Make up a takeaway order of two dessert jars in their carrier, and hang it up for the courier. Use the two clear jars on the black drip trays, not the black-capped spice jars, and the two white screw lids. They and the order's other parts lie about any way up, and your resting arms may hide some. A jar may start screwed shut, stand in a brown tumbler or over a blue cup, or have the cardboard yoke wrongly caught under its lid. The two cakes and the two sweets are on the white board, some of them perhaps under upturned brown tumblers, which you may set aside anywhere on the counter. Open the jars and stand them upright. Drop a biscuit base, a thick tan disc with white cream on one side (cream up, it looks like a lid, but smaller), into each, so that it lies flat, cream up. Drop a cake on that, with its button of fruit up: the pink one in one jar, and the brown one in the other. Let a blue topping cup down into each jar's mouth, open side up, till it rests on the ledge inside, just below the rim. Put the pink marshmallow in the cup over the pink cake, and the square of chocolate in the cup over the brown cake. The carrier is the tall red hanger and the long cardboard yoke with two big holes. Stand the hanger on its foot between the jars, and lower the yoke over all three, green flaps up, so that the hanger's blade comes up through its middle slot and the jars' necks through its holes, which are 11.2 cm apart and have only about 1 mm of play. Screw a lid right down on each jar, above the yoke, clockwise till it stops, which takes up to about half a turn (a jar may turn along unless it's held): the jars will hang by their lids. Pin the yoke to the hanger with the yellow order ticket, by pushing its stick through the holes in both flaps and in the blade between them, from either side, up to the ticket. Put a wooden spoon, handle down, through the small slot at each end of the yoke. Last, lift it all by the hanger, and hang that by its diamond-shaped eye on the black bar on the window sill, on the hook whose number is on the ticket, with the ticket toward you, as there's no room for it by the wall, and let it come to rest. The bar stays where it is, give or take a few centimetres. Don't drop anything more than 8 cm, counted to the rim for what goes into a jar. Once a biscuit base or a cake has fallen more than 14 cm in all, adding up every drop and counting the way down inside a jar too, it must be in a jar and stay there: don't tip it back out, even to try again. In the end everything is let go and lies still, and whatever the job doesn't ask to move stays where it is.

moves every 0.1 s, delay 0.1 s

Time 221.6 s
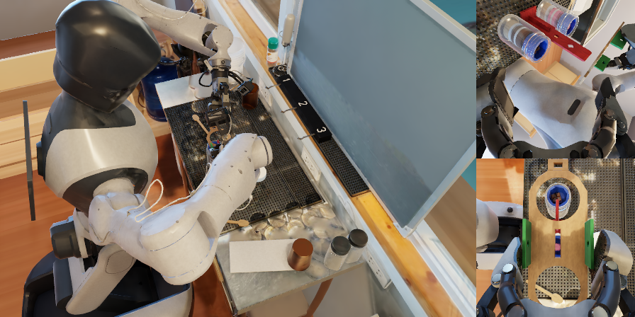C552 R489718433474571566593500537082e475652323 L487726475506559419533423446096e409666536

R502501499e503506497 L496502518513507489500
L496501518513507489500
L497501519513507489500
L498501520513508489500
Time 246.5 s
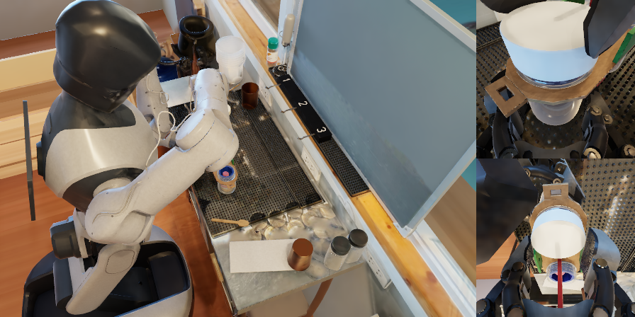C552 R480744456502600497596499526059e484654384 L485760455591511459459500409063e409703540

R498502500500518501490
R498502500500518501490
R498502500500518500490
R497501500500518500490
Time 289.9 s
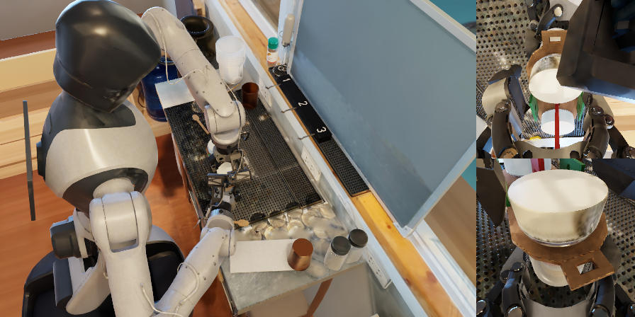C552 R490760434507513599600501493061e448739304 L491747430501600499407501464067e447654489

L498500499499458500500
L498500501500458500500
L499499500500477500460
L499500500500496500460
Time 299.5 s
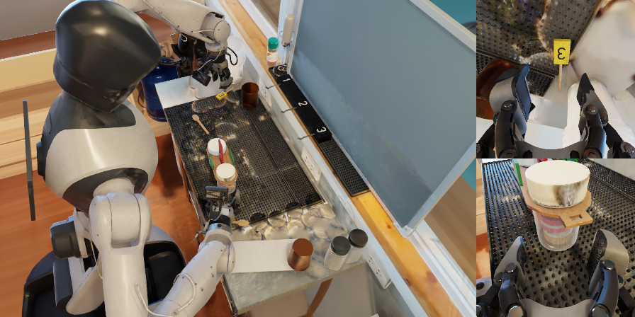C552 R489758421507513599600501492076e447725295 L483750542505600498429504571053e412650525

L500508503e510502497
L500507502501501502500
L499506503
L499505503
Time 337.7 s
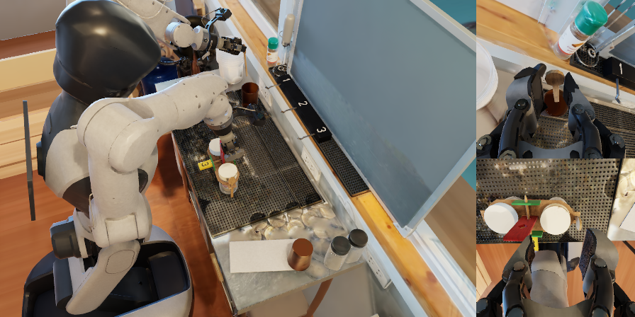C552 R496719431521598508532501405056e447626363 L507710546587540528544459420019e391635517

L514484475509515493490
L513485474509516493490
L510487471508516494490
Re494499504 L508488471507516494490e499505506
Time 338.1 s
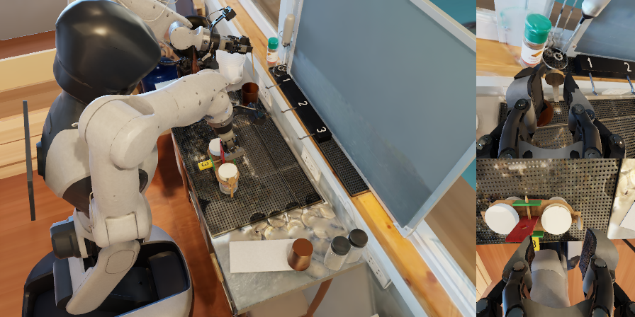C552 R496719431520598506532500405056e447626365 L513703536596527511520467408019e392635517

Re494499504 L506489468507517494490e497506507
L504490468507517494490
L500492466506517495490
L498494466506517496490
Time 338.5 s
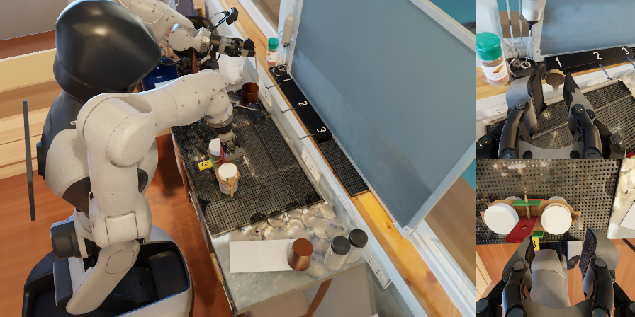C552 R496720431520598506531500405056e446626366 L515698522598518489493477403019e392637519

L496496466506517496490
L494497466506518496490
L490499466505518497490e496508509
L488500467505517498490e496509510
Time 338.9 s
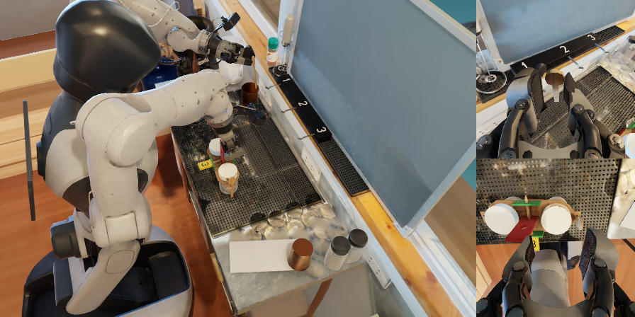C552 R496720431520598506531500405056e445626366 L513696507592515465466487407019e392638520

L485502468504517498490
L484503469505518498490
L483506470505517499490
L482506471504517500490
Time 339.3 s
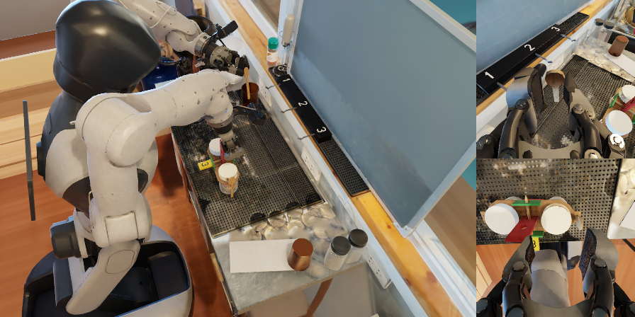C552 R496720431520598506531500405056e445626366 L506696493581516443443496418019e391641523

L479511473504517500490
L479514476504516500490
L477519480504515502490
L477522484504514502490e500515513
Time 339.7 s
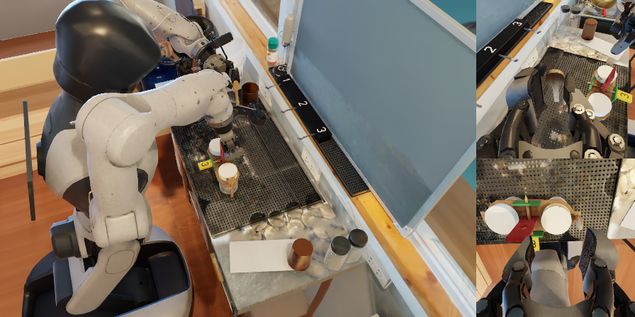C552 R496720431520598506531500405056e445626366 L497701482564520426425501434019e392643526

L477524487504513503490e500516514
L477524488503513503490
L487514493502507502490
L489513494501506502490
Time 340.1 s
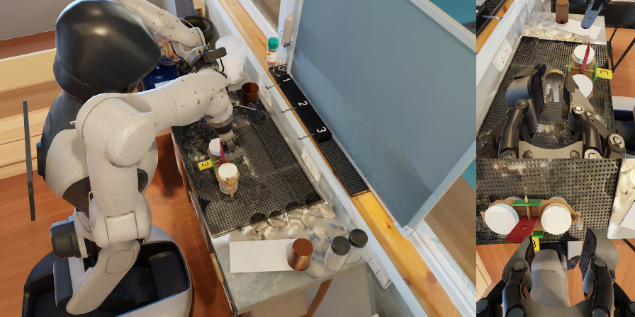C552 R496720431520598506531500405056e445626366 L488710477549527417414501449019e392648530

Re496499503 L485516492502508502490
Re496499503 L485516492502508502490
L492508495501504501490
L494507496501503501490
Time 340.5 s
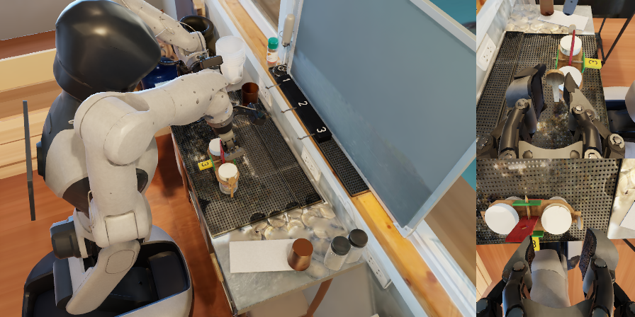C552 R496720431520598506531500405056e444626366 L483715474540530414409501458019e394650531

L492509496501504501490e507497497
L491509495501504501490e508496496
L493509497501504502490
L494507497500503502490
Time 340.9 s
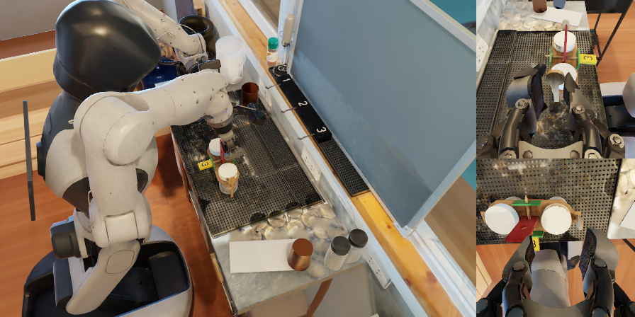C552 R496720431520598506531500405056e444626366 L480718473536532412407501463019e395650530

L496505498501502501490
L496504497
L495504497501502501490e507494495
L495505497e508493494
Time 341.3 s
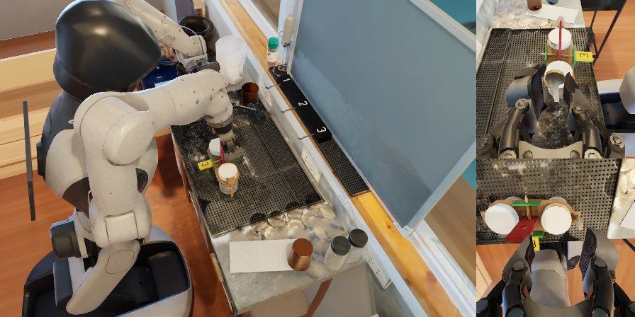C552 R496720431520598506531500405056e444626366 L479720472533532411406501465019e396650530

L496505498501502501490
L497503499
L498502499
hold
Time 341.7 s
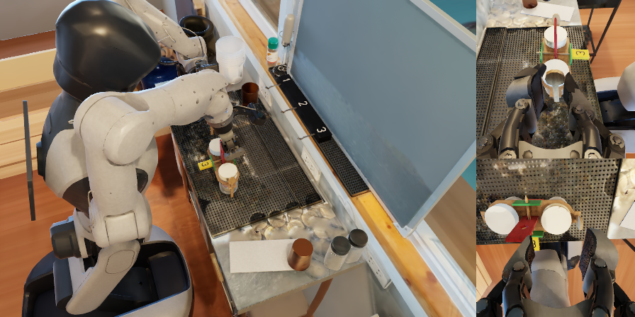C552 R496720431520598506531500405056e444626366 L478721472531533411406501467019e398649529

hold
L502502492500501500490
L504502487501502499490
L503502487
L501504491
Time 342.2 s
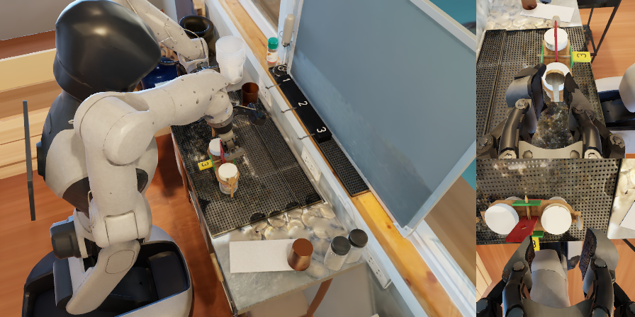C552 R496720431520598506531500405056e444626366 L479721469530534411405502468019e400648528

L501506494
L500507496
L499507498e508499497
L499507499e508498496
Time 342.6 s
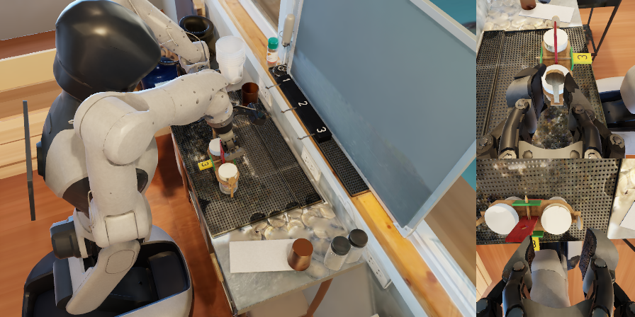C552 R496720431520598506531500405056e444626366 L480723467530534411405502469019e402648528

L499507500
L499507500
L499506500
L499505500
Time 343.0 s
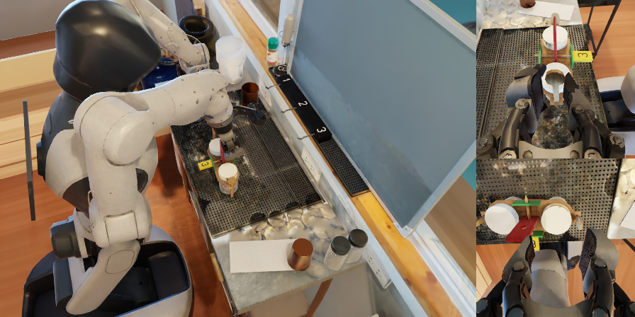C552 R496720431520598506531500405056e444626366 L479725467530534411405502469019e404648527

L500503500
hold
hold
hold
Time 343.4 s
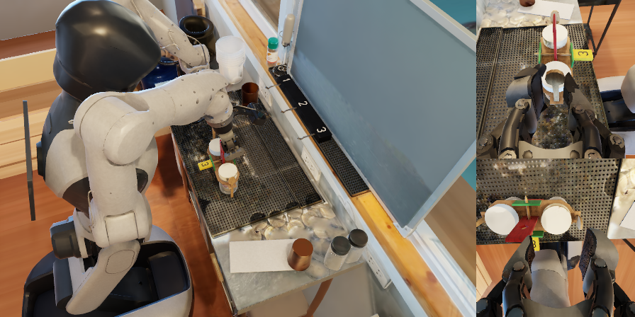C552 R496720431520598506531500405056e444626366 L479726467530534411405502469019e405649528

hold
L500510500
L500520500
L499523500
L499519500
L499515500
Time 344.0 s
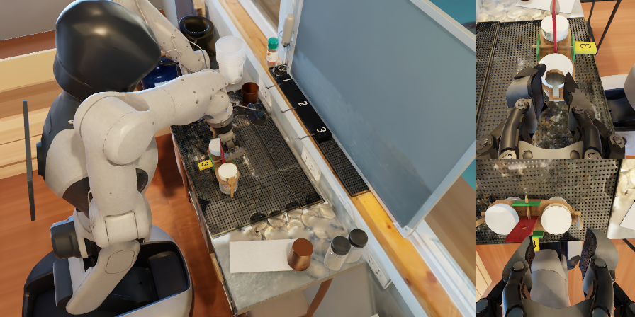C552 R496720431520598506531500405056e444626366 L479733467530534411405502469019e408652529

L499509500
L500508499
L500508499500501499490
L500508500
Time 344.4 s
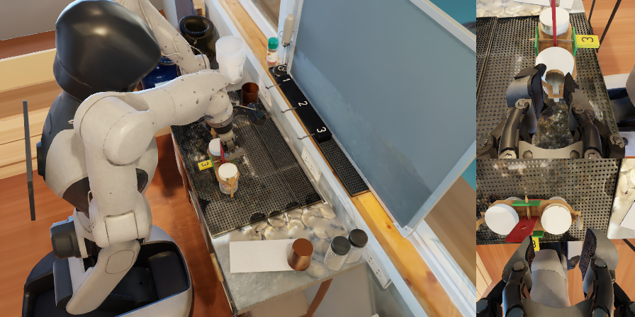C552 R496720431520598506531500405056e444626366 L479737467530534411405502469019e410655530

L500506500
L500503500
L500503500
L500504500
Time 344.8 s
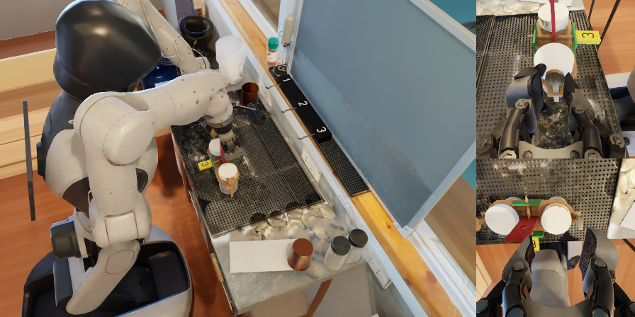C552 R496720431520598506531500405056e444626366 L479739467529534411405503470019e412656530

L499505500e499505504
L500505500e499505504
L500503500500499500514
L500502500500500500514
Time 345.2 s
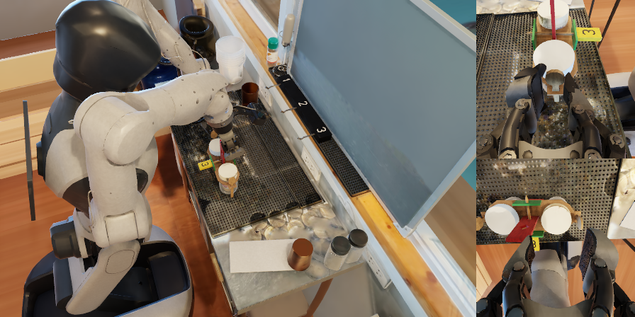C552 R496720431520598506531500405056e444626366 L479741467530534411405503470019e412658531

L499500500500500501512
hold
hold
hold
